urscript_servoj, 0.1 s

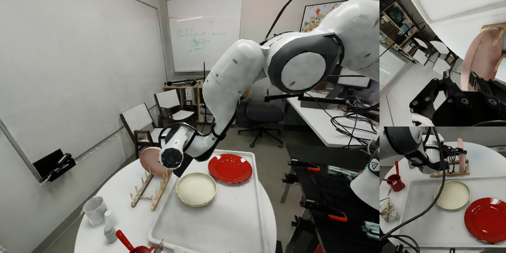R joints 6 65 -9 -78 -89 138 94, 777 -144 193, 45 -74 -50, 46 67 -58, 43. Camera 424 460 670, 30 -84 -44, -95 -30 -7
servoj([0.0964, 1.1374, -0.1532, -1.3585, -1.5487, 2.4000, 1.6484])
rq_move(130)

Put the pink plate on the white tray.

servoj([0.0768, 1.2030, -0.1459, -1.2653, -1.5431, 2.4178, 1.6017])
rq_move(131)
